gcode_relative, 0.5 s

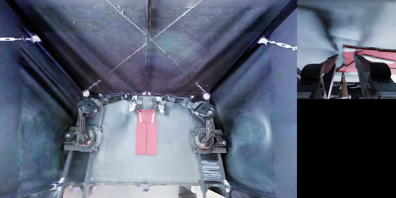R 273 -65 21, -13 56 -82, -98 -21 1, 29. L 279 64 23, -11 -56 -82, 98 -19 -1, 32. Camera -172 5 1140, 44 -2 -90, 1 -100 3

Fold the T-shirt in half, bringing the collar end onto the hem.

T1 G91 G1 X0.7 Y0.9 Z1.2 A0.4 B-0.1 C-0.2 S0.0
T2 G91 G1 X-0.4 Y-0.7 Z0.5 A0.0 B0.0 C0.0 S0.0
